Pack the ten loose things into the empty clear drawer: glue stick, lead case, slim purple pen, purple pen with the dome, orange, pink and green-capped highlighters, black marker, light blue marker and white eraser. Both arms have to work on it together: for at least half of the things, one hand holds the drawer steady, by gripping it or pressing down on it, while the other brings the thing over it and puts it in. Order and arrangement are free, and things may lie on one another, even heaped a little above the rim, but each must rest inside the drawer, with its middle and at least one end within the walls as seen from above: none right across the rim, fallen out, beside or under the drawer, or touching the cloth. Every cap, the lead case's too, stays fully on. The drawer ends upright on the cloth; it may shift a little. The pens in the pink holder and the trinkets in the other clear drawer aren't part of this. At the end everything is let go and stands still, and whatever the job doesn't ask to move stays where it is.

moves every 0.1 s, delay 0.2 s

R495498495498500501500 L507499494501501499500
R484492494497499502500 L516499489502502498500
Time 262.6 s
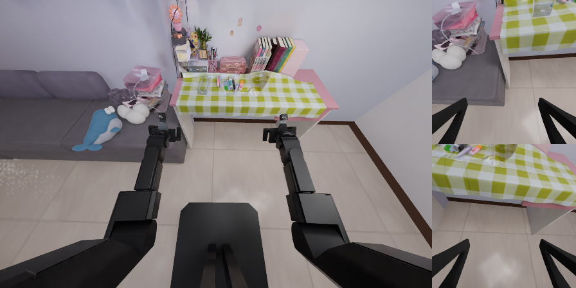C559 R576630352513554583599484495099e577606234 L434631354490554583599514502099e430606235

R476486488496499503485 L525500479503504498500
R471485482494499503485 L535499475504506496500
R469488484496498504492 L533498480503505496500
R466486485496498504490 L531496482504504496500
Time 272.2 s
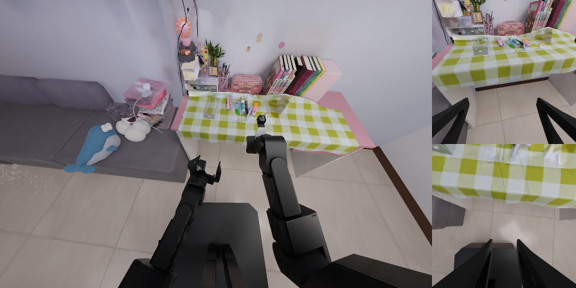C560 R541618317500585552600500500034e565610225 L492629304529525592595500470094e444604191

B521500503
B521500503
B521501503
B521501503
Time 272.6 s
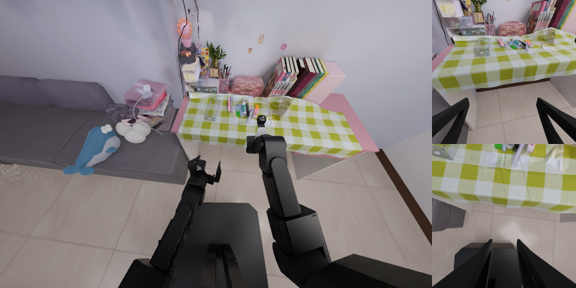C560 R537616319500585552600500500034e561607226 L489627306530525592595500469094e440602194

B521501503
B521501503
B521500503
B521500504
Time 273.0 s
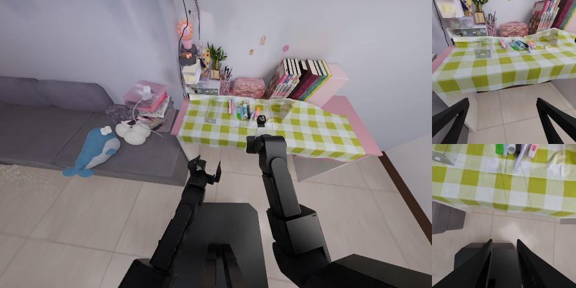C560 R540617320500585552600500500034e564609228 L492628307530525592595500469094e443604195

B521500504
B520501503
B520501503
B520501503
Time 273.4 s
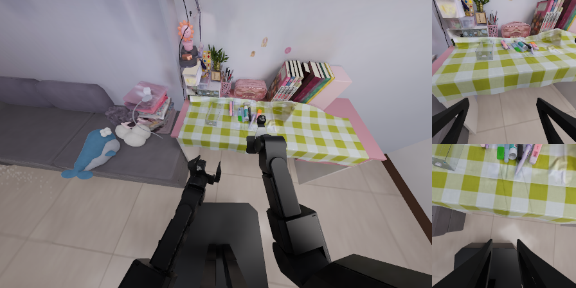C559 R541617321501585552600500499034e564608228 L492628308530525592595500469094e443603196

B521501503
B521500503
B521500503
B521500503
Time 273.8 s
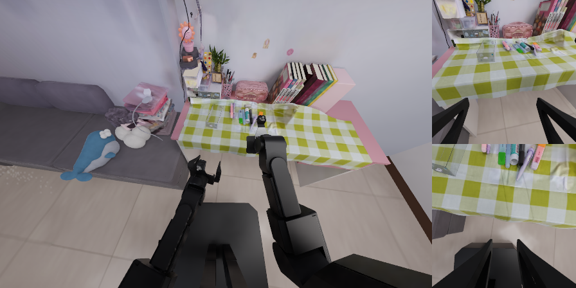C559 R542617319500585552600500500034e566609226 L493628306529525592595500470094e445603193

B521501503
B521501503
B521501503
B521501503
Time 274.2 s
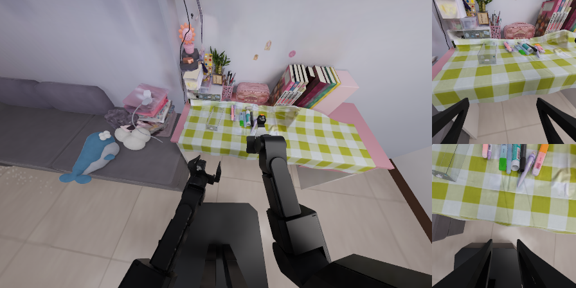C559 R543613325500585552600500500034e568605232 L495624311529525592595500470094e447599199

B521500504
B521500503
B521500503
B521501503
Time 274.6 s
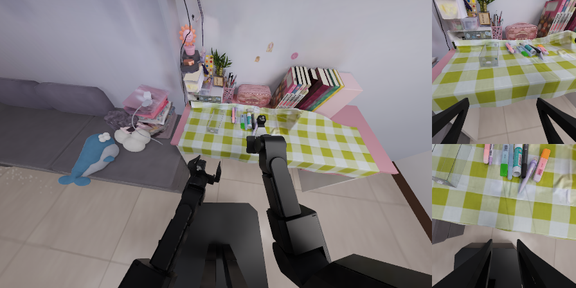C560 R542618321501585552600500499034e566610229 L494629309530525592595500469094e445604196

B521501503
B521501503
B521501504
B521500504
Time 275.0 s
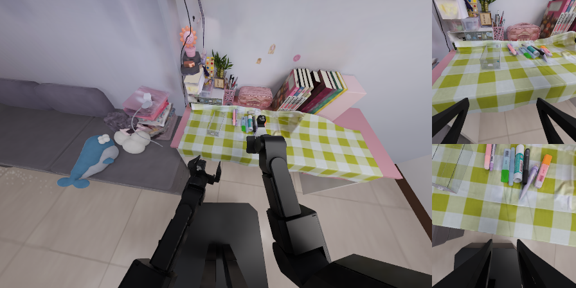C560 R541618319501585552600500499034e565609226 L493629306530525592595500469094e443604194

B521500503
B521500503
B521500503
B521501503
